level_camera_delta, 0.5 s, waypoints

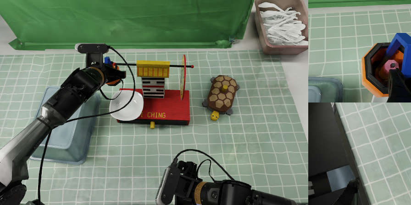R 25 647 70, -54 82 18, 32 0 95, 92. L -161 601 424, 4 70 71, 100 -1 -5, 9. Camera 848, -1 89 45, 100 2 0

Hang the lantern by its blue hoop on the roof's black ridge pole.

R500499500499500500500 L516502496499502501491
